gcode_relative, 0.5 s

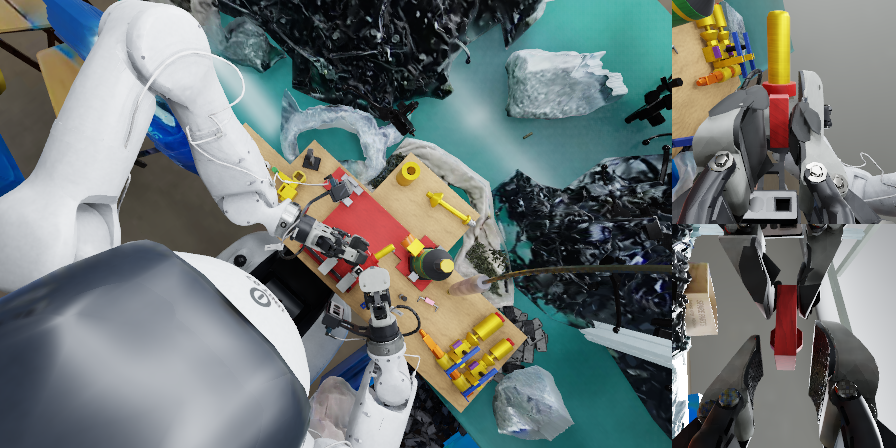R 271 -104 267, 55 80 25, -26 -13 96, 29. L 274 -72 273, 31 -95 -4, -25 -12 96, 11. Camera 241 -31 985, 6 6 -100, 69 -73 0

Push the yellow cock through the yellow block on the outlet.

T1 G91 G1 X-0.4 Y0.2 Z0.0 A-0.2 B-0.2 C0.5 S0.0
T2 G91 G1 X0.0 Y0.0 Z0.0 A0.0 B0.0 C0.0 S0.0
